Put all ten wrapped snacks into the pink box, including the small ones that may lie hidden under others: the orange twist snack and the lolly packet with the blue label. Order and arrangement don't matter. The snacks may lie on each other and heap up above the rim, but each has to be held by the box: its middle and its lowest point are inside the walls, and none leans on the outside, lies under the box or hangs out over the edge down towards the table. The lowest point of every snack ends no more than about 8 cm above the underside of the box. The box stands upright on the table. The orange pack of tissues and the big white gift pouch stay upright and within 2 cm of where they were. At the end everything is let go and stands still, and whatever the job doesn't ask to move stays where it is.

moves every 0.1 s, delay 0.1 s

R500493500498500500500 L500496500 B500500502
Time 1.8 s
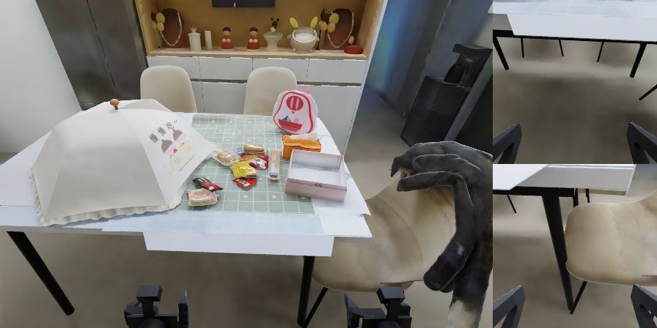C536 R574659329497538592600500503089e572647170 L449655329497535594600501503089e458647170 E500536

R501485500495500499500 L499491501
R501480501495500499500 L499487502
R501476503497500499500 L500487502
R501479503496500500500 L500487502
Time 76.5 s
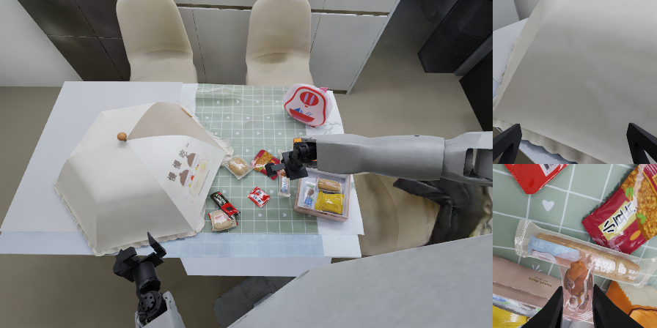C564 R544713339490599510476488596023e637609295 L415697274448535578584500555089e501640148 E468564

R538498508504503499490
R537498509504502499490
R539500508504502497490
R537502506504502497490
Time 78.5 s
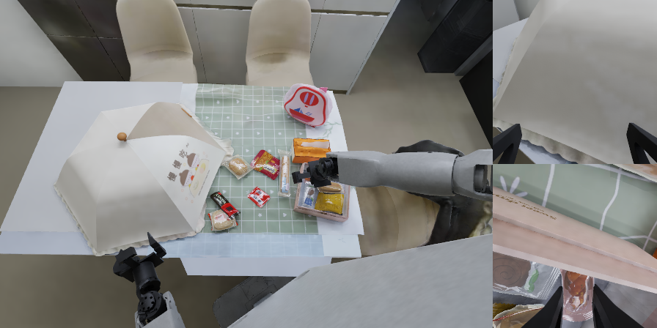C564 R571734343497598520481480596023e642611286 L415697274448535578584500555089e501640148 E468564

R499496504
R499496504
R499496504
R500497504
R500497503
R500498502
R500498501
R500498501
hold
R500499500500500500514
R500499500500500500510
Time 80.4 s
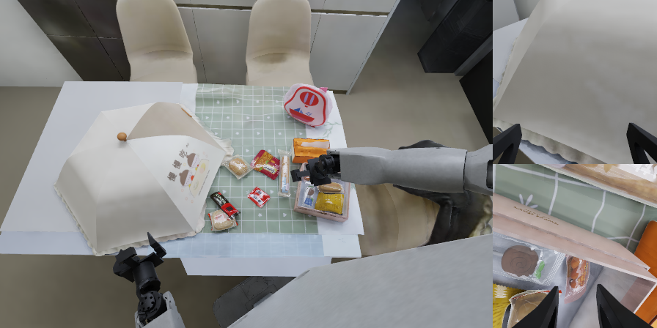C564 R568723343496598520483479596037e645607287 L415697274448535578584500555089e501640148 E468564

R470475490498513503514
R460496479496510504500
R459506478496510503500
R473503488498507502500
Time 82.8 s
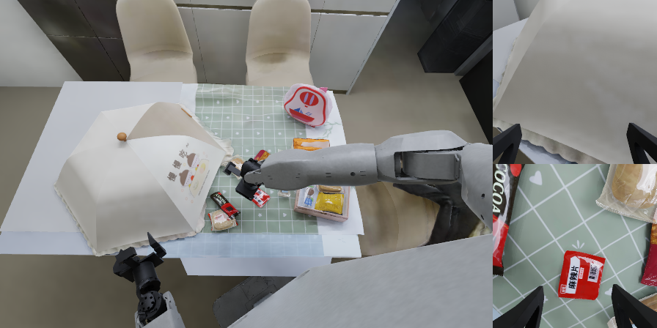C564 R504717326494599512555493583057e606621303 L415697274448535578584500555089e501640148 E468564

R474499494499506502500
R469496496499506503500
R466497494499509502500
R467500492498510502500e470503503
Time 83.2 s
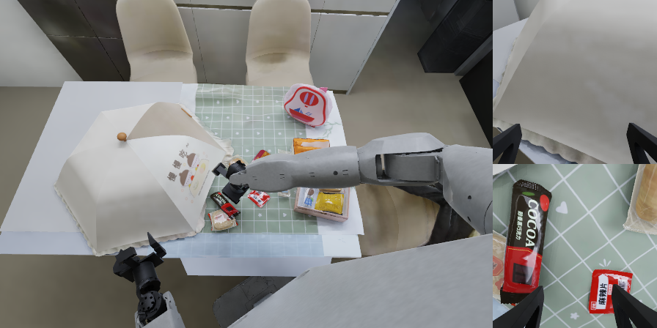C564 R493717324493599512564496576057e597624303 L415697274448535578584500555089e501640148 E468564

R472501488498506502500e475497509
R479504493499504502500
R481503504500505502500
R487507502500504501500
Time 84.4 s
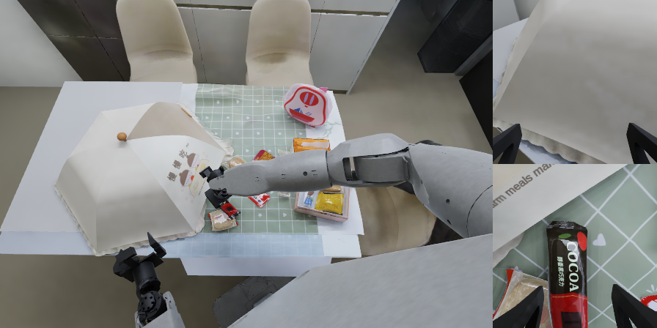C564 R479725320492599510576500565057e581626304 L415697274448535578584500555089e501640148 E468564

R497497502
R497495503
R498496502
R499498500
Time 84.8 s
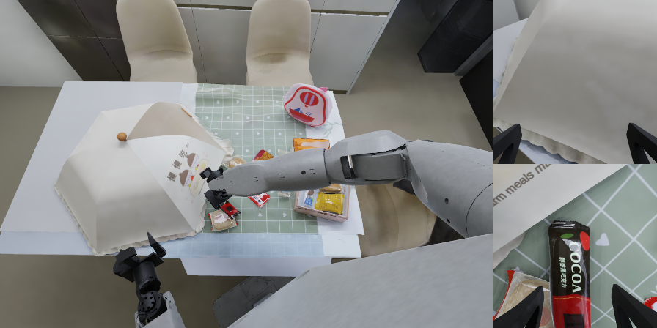C564 R478726319492599510576500565057e580625305 L415697274448535578584500555089e501640148 E468564

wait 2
R499498500
hold
R497508500
R495515500
R495516500
R496513497
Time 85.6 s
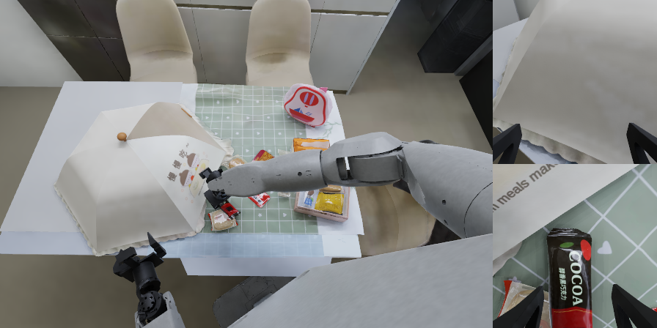C564 R477729320491599510577500564057e578626304 L415697274448535578584500555089e501640148 E468564

R497510498
R498508499
R499506499
R500506498
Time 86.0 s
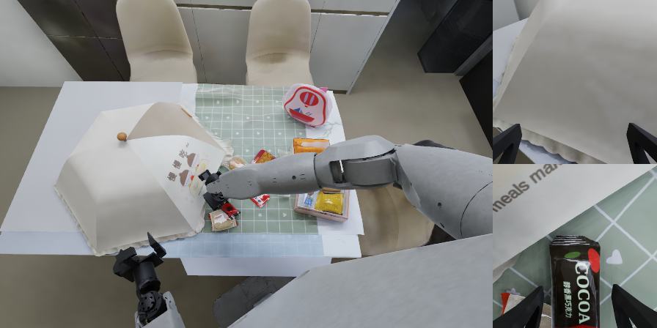C564 R476733320491599510577500564057e575627303 L415697274448535578584500555089e501640148 E468564

R500507498
R501507498
R501505499
R501504498e496497503
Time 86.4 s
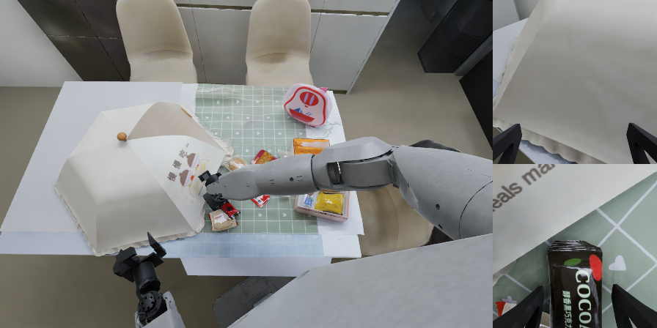C564 R475735320491599510577500564057e573627302 L415697274448535578584500555089e501640148 E468564

R501502498500500500460e497496503
R499499500500500500460
R497497502500500500460
R498497502500500500460
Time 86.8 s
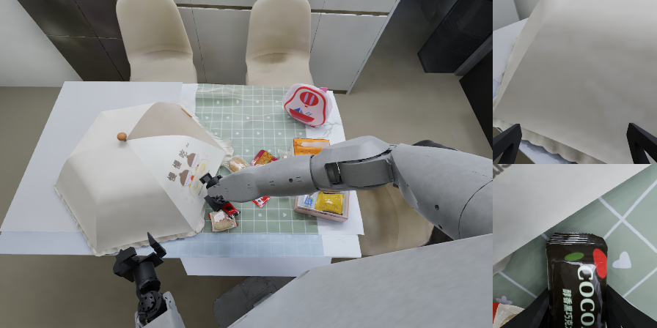C564 R476737319492599510576500565042e573627303 L415697274448535578584500555089e501640148 E468564

R499498500500500500460
R500498499500500500460
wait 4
R500476500
R500453500
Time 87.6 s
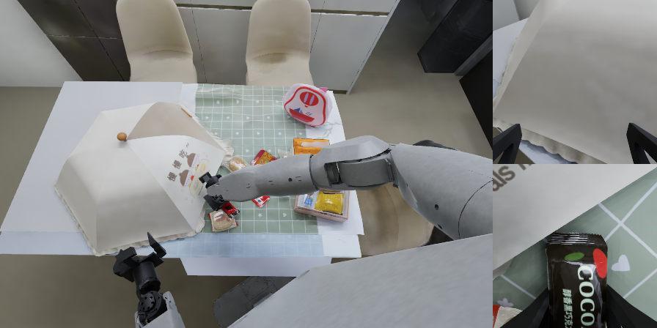C564 R476736319492599510577500564042e574626304 L415697274448535578584500555089e501640148 E468564

R505442502501505503490
R518445510503510503490
R534470508502511502490
R541490506502510502490
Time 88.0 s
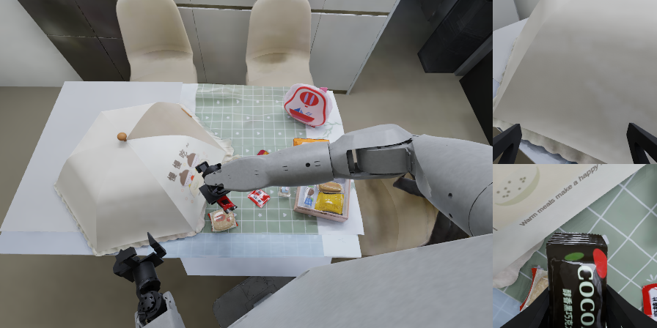C564 R476713321488598513582503557042e584622308 L415697274448535578584500555089e501640148 E468564

R546503500501509501490
R533504497500505500490
R528501501500506501490e523488504
R531499504501509502490e527486505
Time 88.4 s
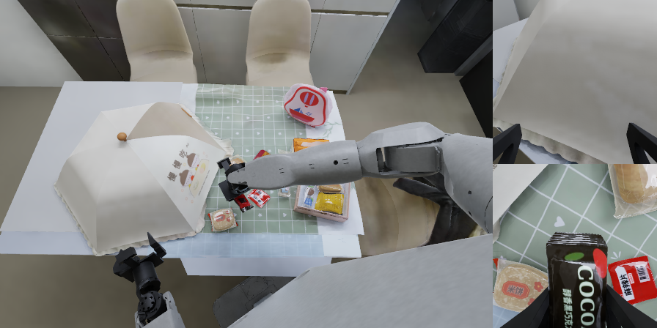C564 R492715322489598516588502547042e599620308 L415697275448535578584500555089e501640148 E468564

R534495507502509503490
R527497507502506501490
R530500506501507501490
R535502502501508501490
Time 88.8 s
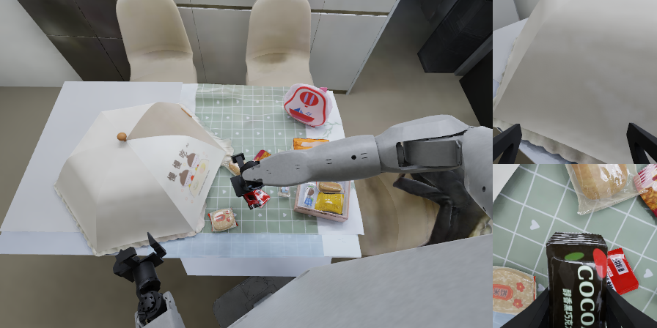C564 R502712326487597520593505537042e608615309 L415697274448535578584500555089e501640148 E468564

R539502499501509502490e531484498
R529501500501506501490e520486502
R531500505501506500490
R532498506502508502490
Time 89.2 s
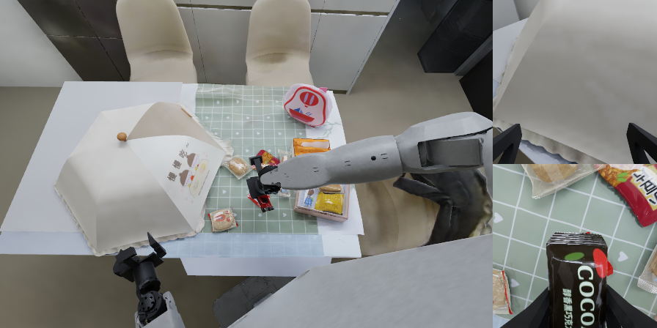C564 R515714325488597522596506527042e618612308 L415697274448535578584500555089e501640148 E468564

R536498505502510503490
R528501500500506501490
R533504498500506500490
R534501502501508502490
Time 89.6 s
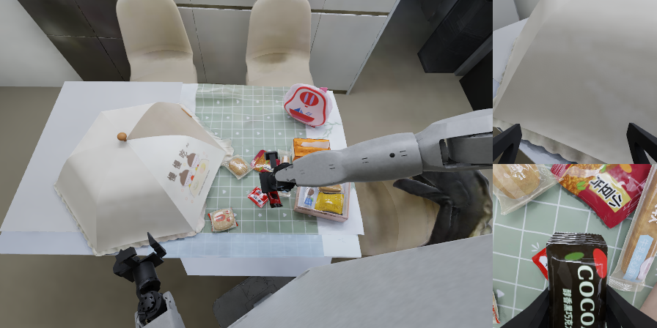C564 R525713329486596526598509517042e627607307 L415697274448535578584500555089e501640148 E468564

R539500503501509502490e526481496
R530501501501506500490e517484499
R530500504501506500490
R532498505502508502490
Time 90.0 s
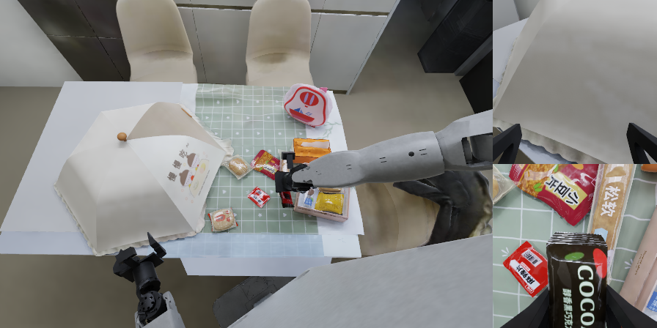C564 R538714330487595529599511506042e635602305 L415697274448535578584500555089e501640148 E468564

R536497505502510503490
R530501499500506501490
R533502500500506500490
R534500503501508502490
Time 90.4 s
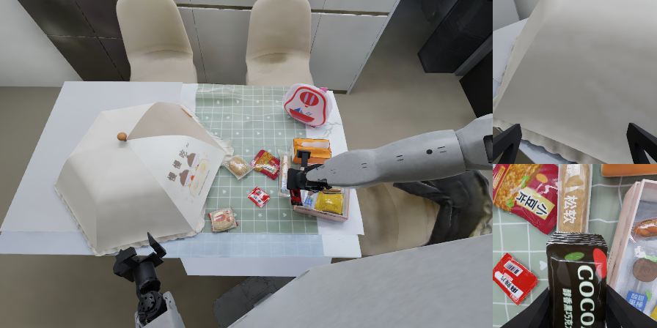C564 R548713332487594532599515496041e642597303 L415697274448535578584500555089e501640148 E468564

R539499504502510502490
R530500500501506500490
R527510500501506500490
R525518502501508502490e508504486
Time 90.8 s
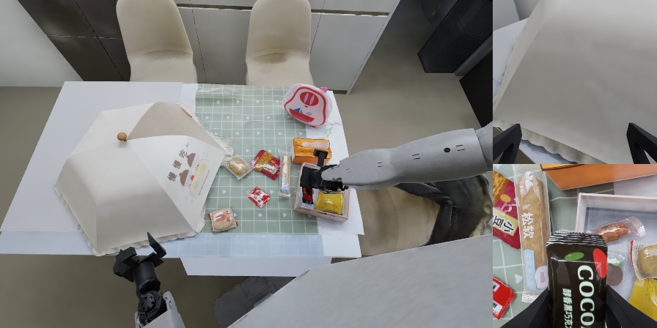C564 R560714334488593536597518485041e647592301 L415697274448535578584500555089e501640148 E468564

R526521500501509502490e507507483
R523518494500506501490
R515520489
R504519493
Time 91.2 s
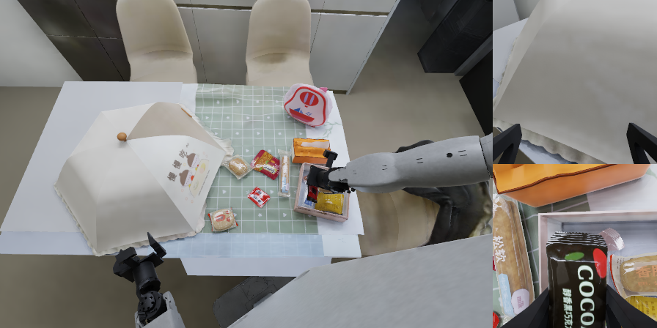C564 R569720336490591539595521477041e649594297 L415697274448535578584500555089e501640148 E468564

R497517496
R497514497e496514490
R499511498e498512489
R502511495
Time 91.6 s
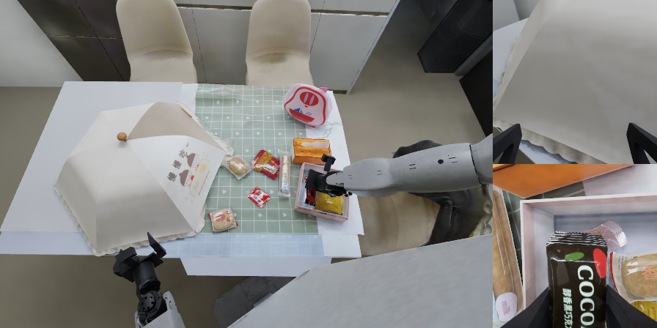C564 R567725337488591539595522477041e647598295 L415697274448535578584500555089e501640148 E468564

R505513489
R502510493
R499507498
R499506499
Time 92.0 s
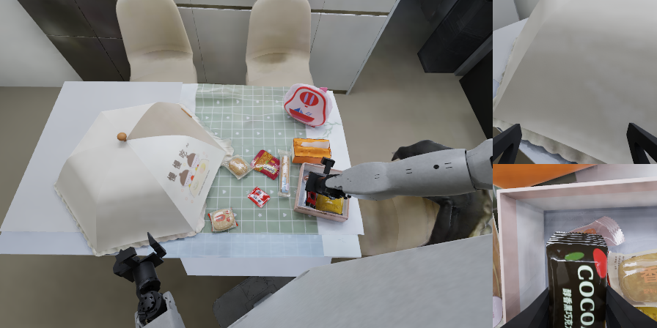C564 R568730334489592538595521476041e647601292 L415697274448535578584500555089e501640148 E468564

R499504498e500506491
R500501498e501504491
R502502494
R503503492
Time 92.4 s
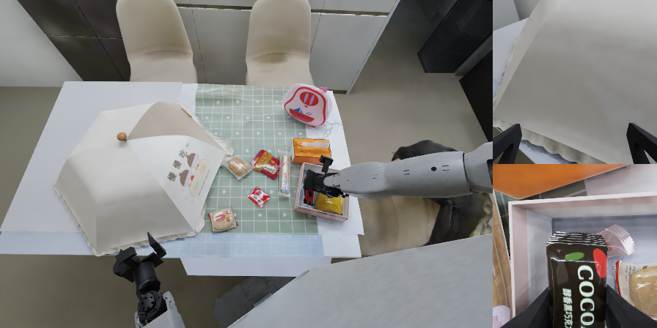C564 R567730336488591539595523477041e646603291 L415697274448535578584500555089e501640148 E468564

R502501495
R501500497
hold
hold
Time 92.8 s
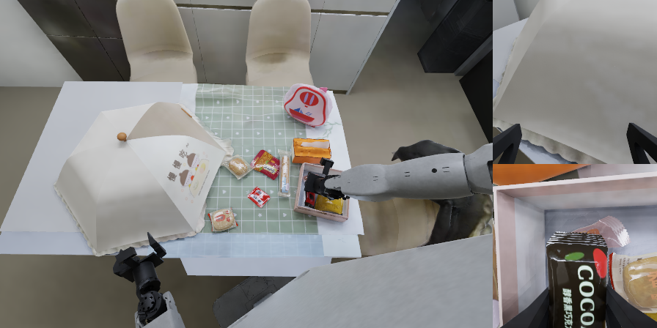C564 R568731335488592538595522477041e646603290 L415697274448535578584500555089e501640148 E468564

R500499499500500500514
R500499500500500500510
R500499500500500500509
hold
hold
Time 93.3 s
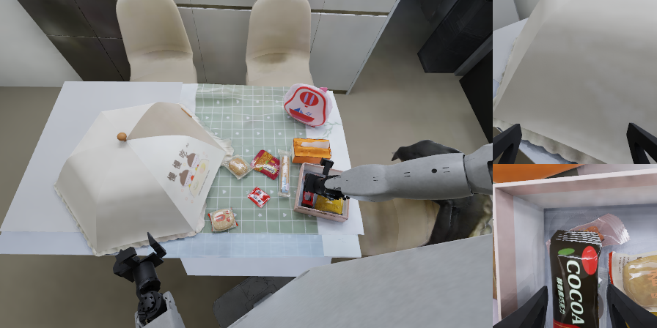C564 R568731334488592538595522477050e646603290 L415697274448535578584500555089e501640148 E468564

hold
hold
R499475500
R499451500
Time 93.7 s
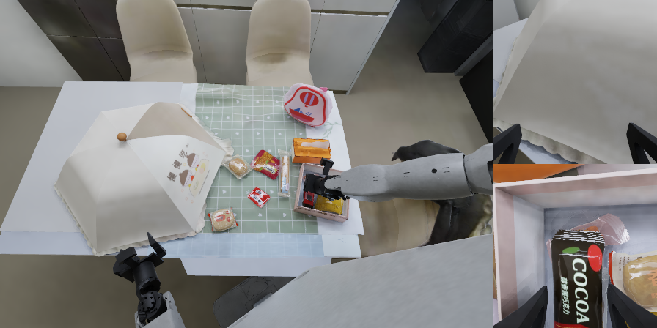C564 R567730334489592538595521477050e647602291 L415697274448535578584500555089e501640148 E468564

R488450500499492498530
R486463504499485495530e506483508
R475481502499482495516e495500506
R460491495498482497500
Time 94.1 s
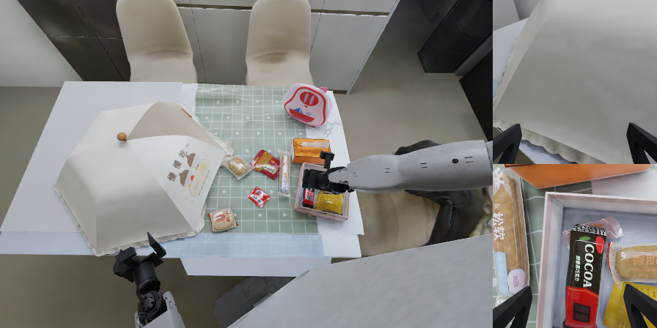C564 R565716333489593535598515490078e650596294 L415697274448535578584500555089e501640148 E468564

R458499490496481497500
R457499495497481497500
R458498500498482497500
R459498501499482496500
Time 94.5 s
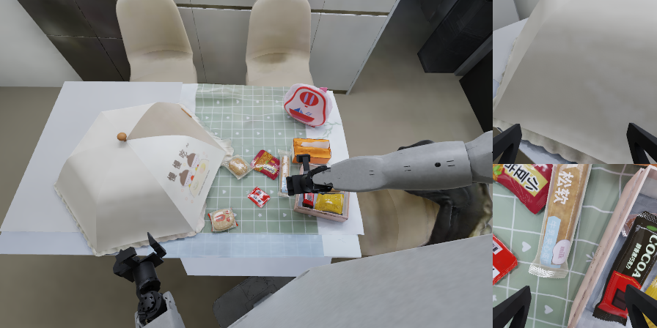C564 R549716328486596525598510517078e644601296 L415697274448535578584500555089e501640148 E468564

R459498499499482496500
R459499497498482496500
R458499498497482497500
R458498499498481497500
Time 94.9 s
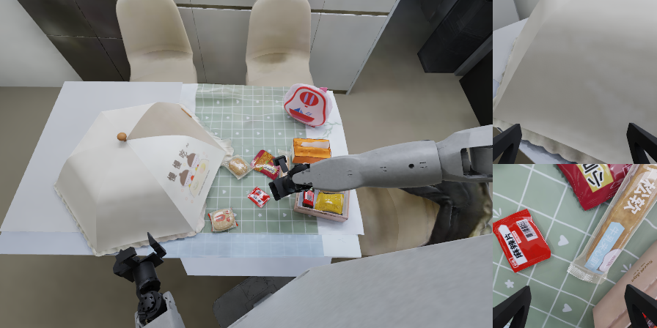C564 R535717325487597518590504543078e633608300 L415697274448535578584500555089e501640148 E468564

R461499500499483497500
R466500500499486497500
R472500499498489498500
R483498501499494500500
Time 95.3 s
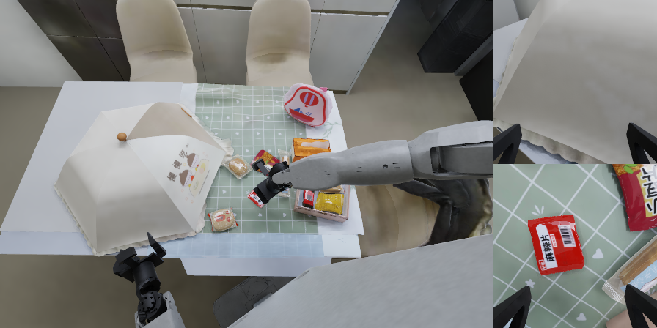C564 R522719324489599512578501562078e623613303 L415697274448535578584500555089e501640148 E468564

R490502502500496500500
R494507501500495499500
R495508502500495498500
R493505502500497499500
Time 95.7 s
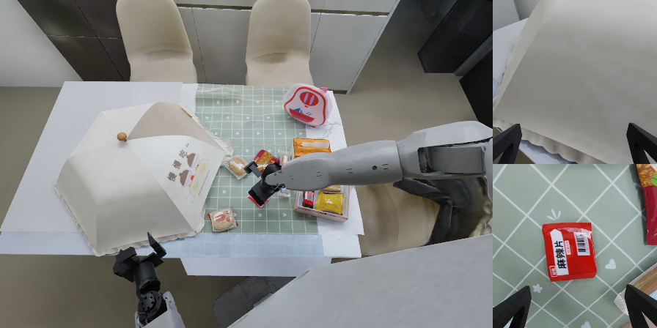C564 R519722324490599511573500568078e618615304 L415697274448535578584500555089e501640148 E468564

R490502501499497500500
R493503500499497500500
R494503501500497500500
R496504503500497500500
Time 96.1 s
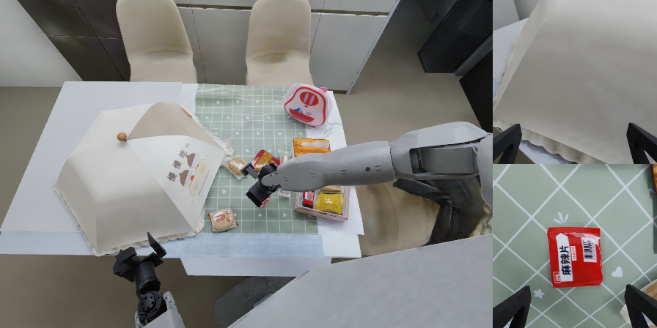C564 R517724323490599509570500571078e615616305 L415697274448535578584500555089e501640148 E468564

R496502502
R497498503e495495507
R498497502e497494506
R497495504
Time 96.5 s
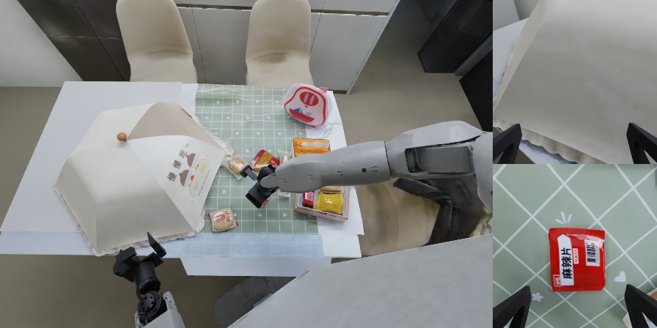C564 R516726322491599509568500573078e613616306 L415697274448535578584500555089e501640148 E468564

R497495505
R498496503
R500498501
hold
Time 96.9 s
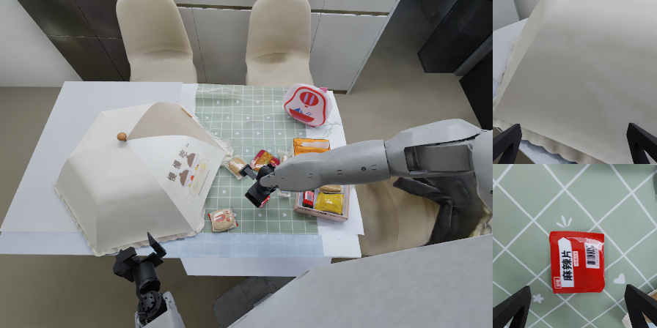C564 R515725323490599509568500573078e613616306 L415697274448535578584500555089e501640148 E468564

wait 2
R500502500
R500505500
R501507500
R500507499
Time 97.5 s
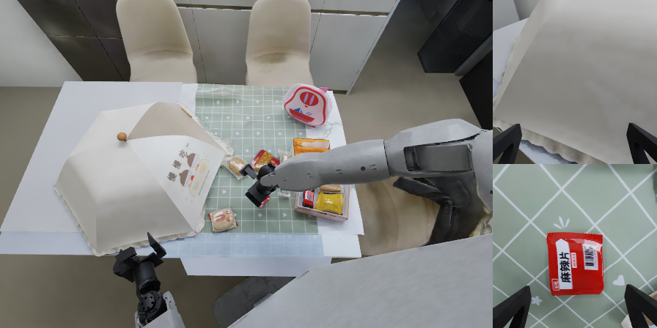C564 R516727324490599509569501572078e613616306 L415697274448535578584500555089e501640148 E468564

R499506499
R501507498
R502507498
R501507499
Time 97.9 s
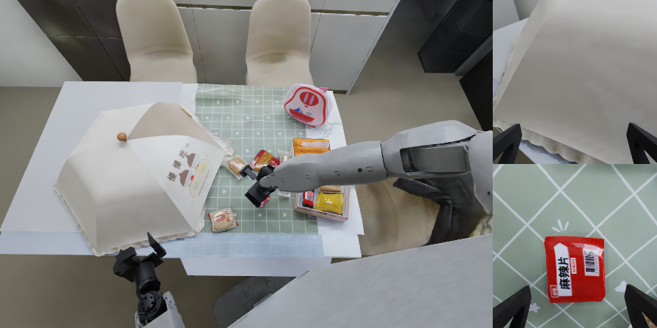C564 R515729324490599509569501572078e611617306 L415697274448535578584500555089e501640148 E468564

R500505499e495498503
R500505498e495498503
R500505500
R498504503
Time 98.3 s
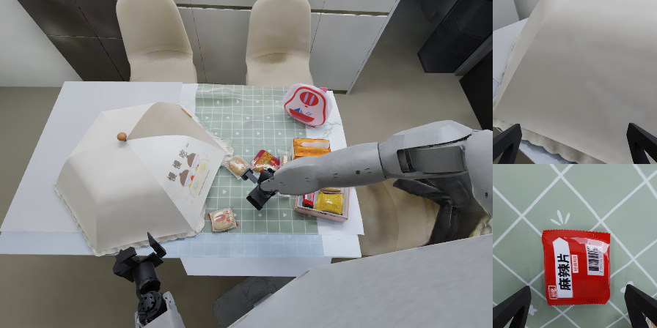C564 R517733323490599508568501573078e610617306 L415697274448535578584500555089e501640148 E468564

R499505501
R499506500
R499507500
R500508499
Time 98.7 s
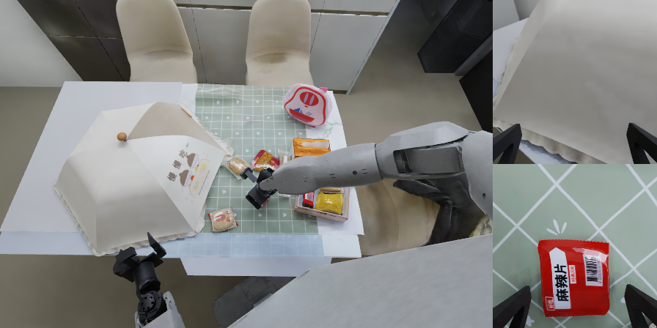C564 R516735324490599509569501572078e609618306 L415697274448535578584500555089e501640148 E468564

R500507498
R500504498
R500502498
R501502499
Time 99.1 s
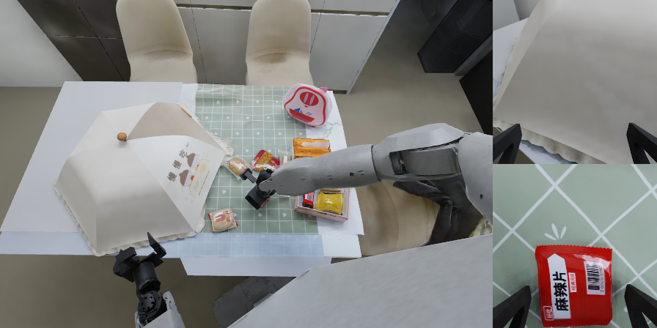C564 R515737324490599509569501572078e608619306 L415697274448535578584500555089e501640148 E468564

R501503499
R501503498
R500503498
R500502498
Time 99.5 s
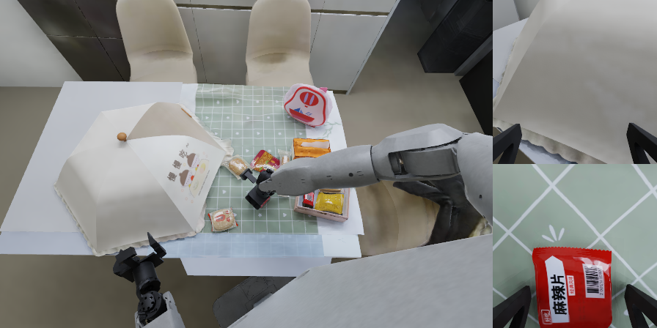C564 R515738324490599509569501572078e607619306 L415697274448535578584500555089e501640148 E468564

R501502499
R501502499
R501503499
R500503498
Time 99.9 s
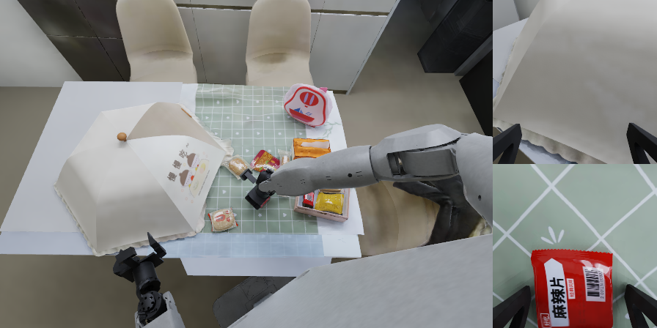C564 R515738325490599509569501572078e607619305 L415697274448535578584500555089e501640148 E468564

R500500500
R500500500
hold
hold
R500501499500500500460
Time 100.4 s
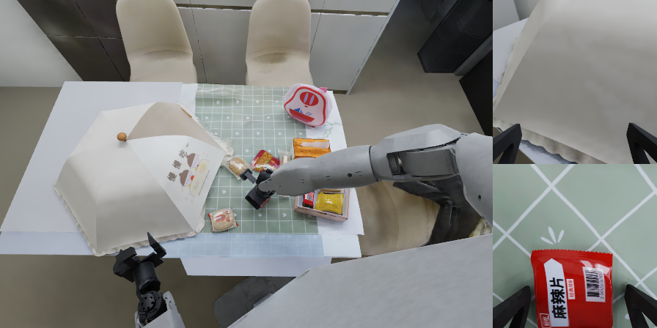C564 R515738325490599509569501572078e607619306 L415697274448535578584500555089e501640148 E468564

R500500500500500500460
R502500500500500499460
R502500501500500500460
R502500501500500500460
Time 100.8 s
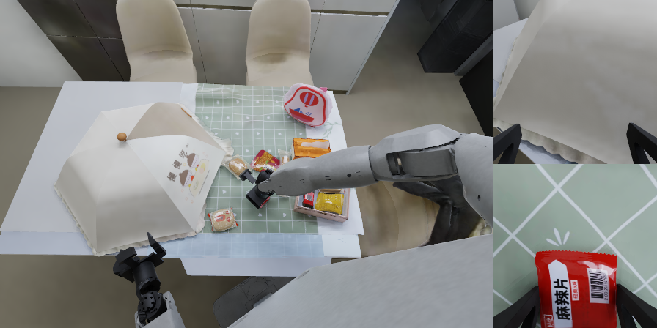C564 R515738324489599508569502573062e606619305 L415697274448535578584500555089e501640148 E468564

R503500501501500499460
R503500502
R502499501
R501499501
R502499501
R502499502
R501499502
R501499501
hold
R501477501
R501455502
R501443498499497501490
